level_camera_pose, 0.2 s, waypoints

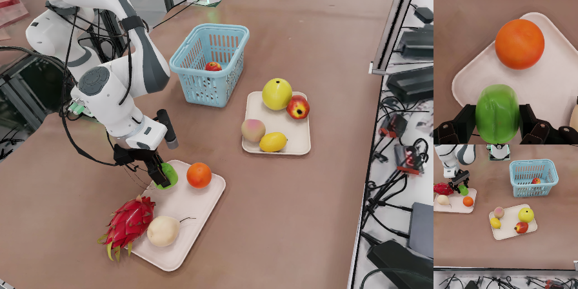R -229 664 472, 14 99 3, 35 -3 -94, 55. Camera 732, -8 75 65, 99 11 0
R443666368514599503535497406055

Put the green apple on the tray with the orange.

R443669367514599502535497406015
